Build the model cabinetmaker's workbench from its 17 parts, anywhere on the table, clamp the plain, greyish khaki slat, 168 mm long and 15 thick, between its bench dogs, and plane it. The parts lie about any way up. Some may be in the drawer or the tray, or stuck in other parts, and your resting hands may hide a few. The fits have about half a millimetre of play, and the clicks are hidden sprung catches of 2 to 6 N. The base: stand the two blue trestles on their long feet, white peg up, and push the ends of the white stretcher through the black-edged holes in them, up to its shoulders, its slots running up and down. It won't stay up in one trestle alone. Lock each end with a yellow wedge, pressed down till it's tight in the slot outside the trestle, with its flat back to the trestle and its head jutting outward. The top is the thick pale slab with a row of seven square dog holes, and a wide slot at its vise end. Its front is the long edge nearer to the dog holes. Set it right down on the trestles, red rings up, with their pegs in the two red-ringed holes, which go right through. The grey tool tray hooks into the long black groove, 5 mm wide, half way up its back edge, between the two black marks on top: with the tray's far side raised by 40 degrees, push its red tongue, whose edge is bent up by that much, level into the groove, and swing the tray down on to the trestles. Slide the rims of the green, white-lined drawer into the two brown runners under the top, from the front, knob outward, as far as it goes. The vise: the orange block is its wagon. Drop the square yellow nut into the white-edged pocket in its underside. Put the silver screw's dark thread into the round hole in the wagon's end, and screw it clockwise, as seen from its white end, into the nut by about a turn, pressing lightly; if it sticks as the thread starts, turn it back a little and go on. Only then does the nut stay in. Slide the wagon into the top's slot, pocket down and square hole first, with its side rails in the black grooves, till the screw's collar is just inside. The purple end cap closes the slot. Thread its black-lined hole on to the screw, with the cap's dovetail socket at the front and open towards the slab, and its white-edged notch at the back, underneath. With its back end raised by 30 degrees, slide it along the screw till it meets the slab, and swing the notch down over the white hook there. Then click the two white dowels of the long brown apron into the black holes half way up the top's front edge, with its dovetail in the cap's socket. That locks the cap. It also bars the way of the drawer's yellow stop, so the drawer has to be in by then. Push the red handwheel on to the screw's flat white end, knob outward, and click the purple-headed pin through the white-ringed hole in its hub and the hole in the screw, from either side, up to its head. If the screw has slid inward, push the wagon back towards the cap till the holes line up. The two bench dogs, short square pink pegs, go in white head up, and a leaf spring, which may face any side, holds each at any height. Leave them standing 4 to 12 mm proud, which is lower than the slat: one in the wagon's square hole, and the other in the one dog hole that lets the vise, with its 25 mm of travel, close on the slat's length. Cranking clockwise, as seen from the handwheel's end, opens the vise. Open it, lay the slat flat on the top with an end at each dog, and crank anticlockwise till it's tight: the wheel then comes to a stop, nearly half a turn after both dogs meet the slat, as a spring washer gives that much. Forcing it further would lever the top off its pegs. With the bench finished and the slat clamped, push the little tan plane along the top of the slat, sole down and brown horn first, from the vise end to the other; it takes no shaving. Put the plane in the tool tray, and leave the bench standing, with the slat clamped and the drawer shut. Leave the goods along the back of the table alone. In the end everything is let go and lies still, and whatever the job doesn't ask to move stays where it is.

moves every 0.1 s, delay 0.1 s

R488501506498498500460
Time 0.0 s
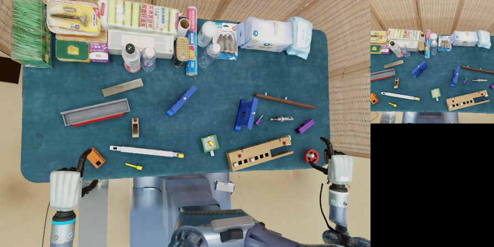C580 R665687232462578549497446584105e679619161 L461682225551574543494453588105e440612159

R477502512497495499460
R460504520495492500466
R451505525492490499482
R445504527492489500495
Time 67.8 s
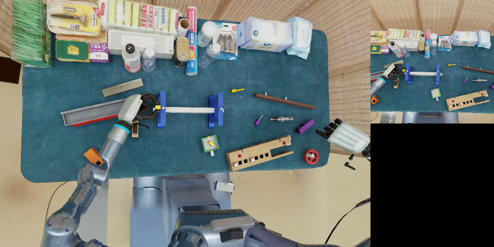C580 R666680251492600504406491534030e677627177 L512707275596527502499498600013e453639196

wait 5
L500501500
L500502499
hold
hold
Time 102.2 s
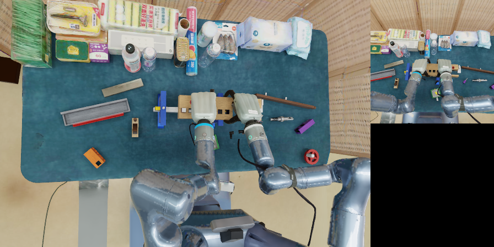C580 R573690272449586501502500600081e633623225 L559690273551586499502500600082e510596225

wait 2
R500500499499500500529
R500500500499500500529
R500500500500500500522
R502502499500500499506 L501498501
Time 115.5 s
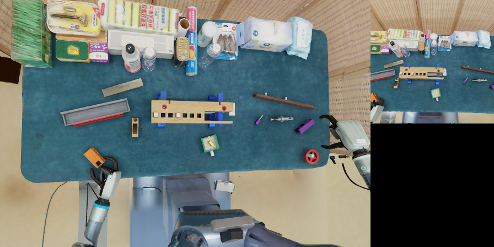C580 R666680251462592503489492599098e676607146 L457733221443550565575500566060e461664159

hold
hold
hold
L500501500500500500460
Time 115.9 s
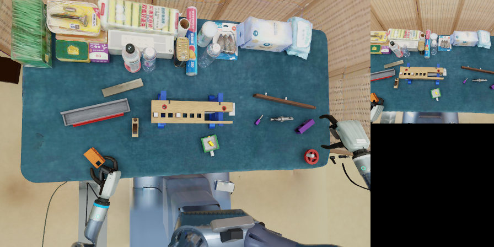C580 R666680251462592503489492599098e676607146 L457733221443550565575501566060e462664159

L500501500500500500460
L500500500500500500470
L500500500500500500470
L500500500500500500470
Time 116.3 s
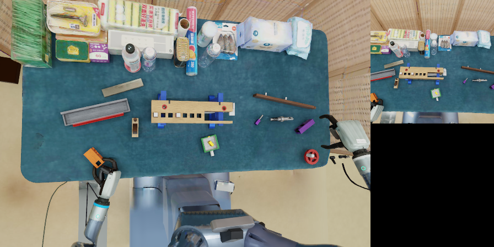C580 R666680251462592503489492599098e676607146 L456733221443550565575500566035e462664159

hold
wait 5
R490506497500498500460 L500489500
R479511493499496500460 L500478500
R463520487498494502460 L504473503497500493490
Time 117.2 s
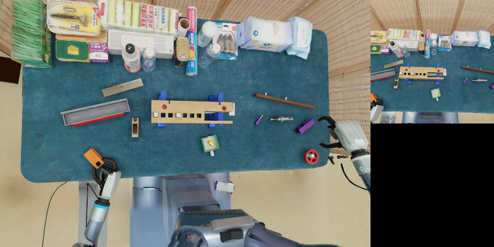C580 R663681250462593502487493599071e676608145 L456730220442550564575501566035e458661160

R454525484498492502474 L509475504494500486490
R447528482498491503490 L513477506490501479490
R447528483498491503500 L516480506488501474490
R446527484498491503500 L517480507488501473490
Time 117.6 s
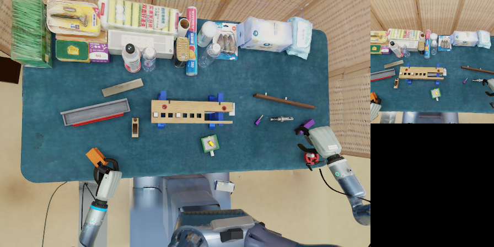C580 R642693242460592493474496596034e676616145 L462720222461573556572487568035e447645169

R447527484498491502500 L518482506487501472490
R446526485498491502500 L517482506487501473490
R445526486498491503500 L517482506487501473490
R444525488498491503500 L518483506487501473490
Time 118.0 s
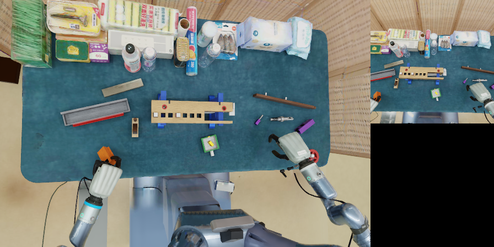C580 R620704235460590485461498592034e676628151 L469713225499592539563470572035e443634177

R443525490498491503500e498531532 L518483507488501473490
R441522494498490503500e496530542 L518484507488500473490
R443521498499489501500 L517484507488500473490
R442517507498490502500 L517483507488501473490
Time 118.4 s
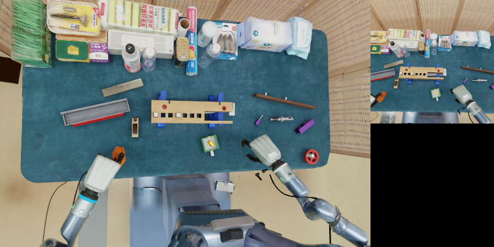C580 R600713232460589478449499586034e675639163 L476707227534591523549461578035e443629182

R440514513497491502500 L516484507488501473490
R445515516498492502500 L517484507488500473490
R449518514498492502500 L518484507488500472490
R472523508498496501500e479515525 L518484507488500472490
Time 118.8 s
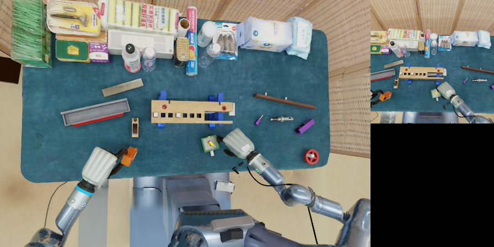C580 R575720238462587469438500578034e666650183 L484700230574567505530461587035e445630186

R490525501e488514502 L518485507488500473490
R501517500 L519484507488500472490
R498505499 L519484507488500472490
R498500499 L519485506488500472490
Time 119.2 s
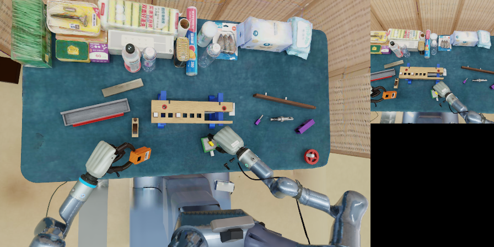C580 R573726238462587468437501578034e661654187 L491694232593536497516468593035e447635187

L519485506489500471490
L519484507488500471490
L519484506488500472490
L519485506488500473490
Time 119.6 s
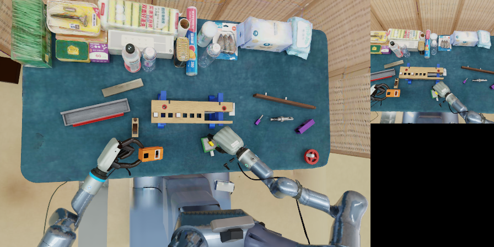C580 R573726238462587468437501578034e661654187 L498688234599492494504482598035e450642188

L519486506488500473490
L516488505490499477490
L513490504491499480490
L507494502495500489490
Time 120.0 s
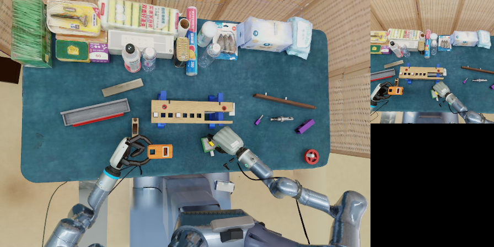C580 R573726238461587468437501578034e661654187 L505683237590456499500497600035e453647189

L503498501
hold
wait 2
R499507500
R499514500
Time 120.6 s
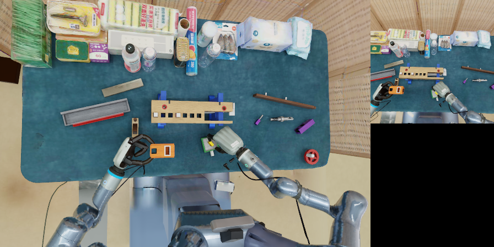C580 R572727238462587468437501578034e661654187 L506682237587450500500500600035e454649189

R499514499
R499512499
R499509500
R500506501
